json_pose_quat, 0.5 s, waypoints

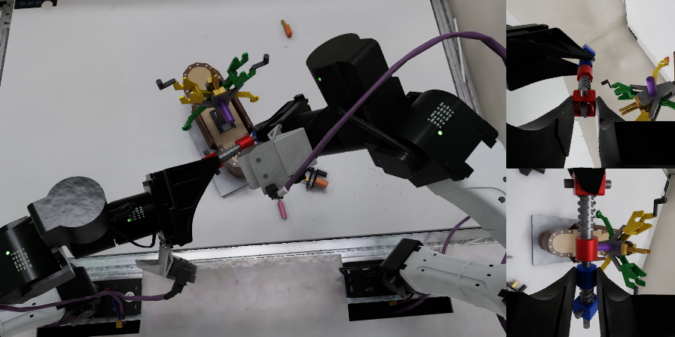R 201 -50 293, 15 78 -60, 72 33 61, 21. L 153 28 299, 30 -91 -28, 29 36 -89, 24. Camera -30 -28 804, 33 -1 -94, -7 -100 -1
{"right": {"position": [0.201, -0.050, 0.293], "rotation": [0.115, -0.385, -0.808, -0.430], "gripper": 0.021}, "left": {"position": [0.153, 0.028, 0.299], "rotation": [0.212, 0.031, 0.798, -0.563], "gripper": 0.024}}

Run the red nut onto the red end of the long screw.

{"right": {"position": [0.202, -0.051, 0.293], "rotation": [0.108, -0.391, -0.806, -0.431], "gripper": 0.000}, "left": {"position": [0.154, 0.020, 0.304], "rotation": [0.194, 0.017, 0.783, -0.590], "gripper": 0.000}}
